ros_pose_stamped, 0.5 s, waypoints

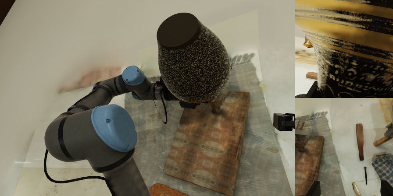R 378 -279 447, 47 0 -88, 0 -100 -1, 88. L 581 -4 190, -1 -100 2, -98 1 21, 87. Camera 153 -188 982, 40 45 -80, 21 -90 -39
right_pose: {position: {x: 0.3775, y: -0.2791, z: 0.4468}, orientation: {x: -0.970, y: 0.002, z: -0.245, w: 0.003}}
right_gripper: {position: 0.0875}
left_pose: {position: {x: 0.5814, y: -0.0044, z: 0.1899}, orientation: {x: 0.545, y: -0.441, z: 0.445, w: 0.557}}
left_gripper: {position: 0.0870}

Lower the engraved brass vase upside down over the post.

right_gripper: {position: 0.0876}
left_pose: {position: {x: 0.5817, y: -0.0059, z: 0.1813}, orientation: {x: 0.542, y: -0.440, z: 0.447, w: 0.559}}
left_gripper: {position: 0.0480}
